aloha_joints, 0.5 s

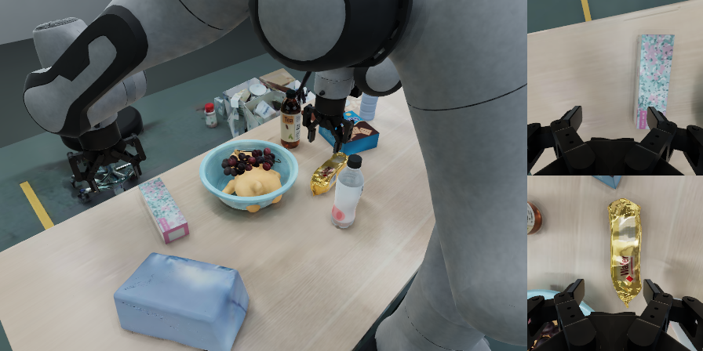R joints 10 11 21 -132 -9 143 72, 452 20 130, 2 -1 -100, -98 -18 -2, 70. L joints 27 29 -4 -98 2 127 -15, 613 522 162, 0 -1 -100, -12 -99 1, 79. Camera -19 624 639, 59 -49 -64, -64 -77 0
[0.477, 0.508, -0.065, -1.706, 0.035, 2.208, -0.267, 0.93, 0.176, 0.197, 0.368, -2.309, -0.152, 2.497, 1.261, 0.83]

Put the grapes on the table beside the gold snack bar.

[0.477, 0.508, -0.065, -1.706, 0.035, 2.208, -0.267, 0.93, 0.418, 0.502, 0.295, -1.761, -0.340, 2.171, 1.780, 1.00]
